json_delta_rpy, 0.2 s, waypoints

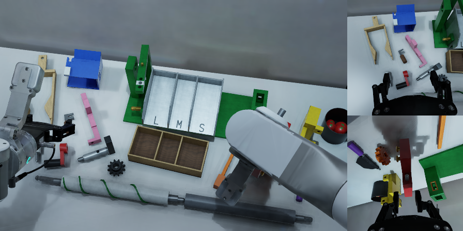R 592 -146 114, 45 -22 -87, 46 89 1, 29. L 526 294 186, 71 1 -71, 1 -100 0, 71. Camera 103 -15 1043, 48 8 -87, 15 -99 0

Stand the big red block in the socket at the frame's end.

{"right": {"position": {"x": 2.9, "y": -0.1, "z": -7.9}, "rotation": {"roll": -0.4, "pitch": 0.1, "yaw": 0.8}, "grip": 0.39}, "left": {"position": {"x": 0.0, "y": 0.0, "z": 0.1}}}
